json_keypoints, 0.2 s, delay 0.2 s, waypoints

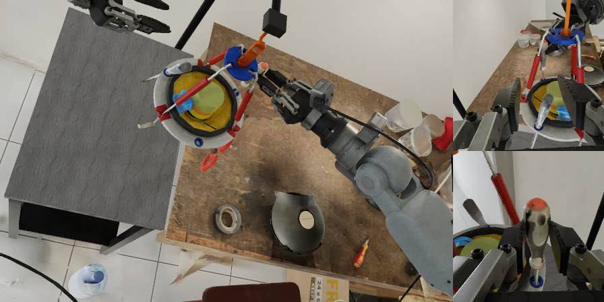R 545 -77 338, 57 78 -27, 81 -59 0, 25. L 518 140 411, 25 -92 -29, -97 -25 -1, 36. Camera 82 235 926, 40 -37 -84, 11 -89 44
{"right": {"points": [476.4, -169.8, 370.5, 526.5, -63.4, 338.2, 562.6, -89.8, 338.0]}, "left": {"points": [488.2, 250.6, 446.3, 490.8, 132.6, 411.0, 544.7, 146.7, 411.7]}}

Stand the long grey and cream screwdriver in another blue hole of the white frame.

{"right": {"points": [476.0, -169.6, 351.0, 536.8, -70.6, 319.3, 552.9, -82.5, 319.3]}, "left": {"points": [488.8, 250.7, 446.0, 490.3, 132.7, 410.2, 545.0, 146.6, 411.1]}}
